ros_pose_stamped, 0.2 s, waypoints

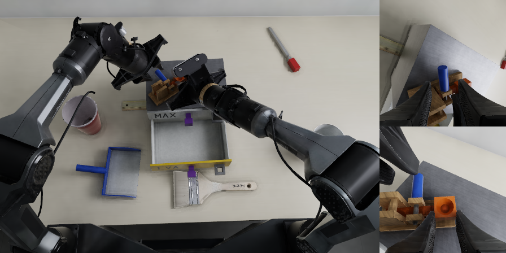R 388 -14 162, 63 42 -66, 56 -83 0, 26. L 405 65 194, 23 -40 -89, 49 -74 46, 34. Camera -3 -2 848, 36 -3 -93, -3 -100 2
right_pose: {position: {x: 0.3882, y: -0.0135, z: 0.1623}, orientation: {x: -0.870, y: -0.265, z: -0.397, w: 0.119}}
right_gripper: {position: 0.0257}
left_pose: {position: {x: 0.4055, y: 0.0650, z: 0.1939}, orientation: {x: 0.932, y: 0.275, z: 0.057, w: 0.230}}
left_gripper: {position: 0.0344}

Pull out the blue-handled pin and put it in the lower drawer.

right_gripper: {position: 0.0123}
left_pose: {position: {x: 0.4076, y: 0.0632, z: 0.1877}, orientation: {x: 0.930, y: 0.281, z: 0.059, w: 0.229}}
left_gripper: {position: 0.0334}
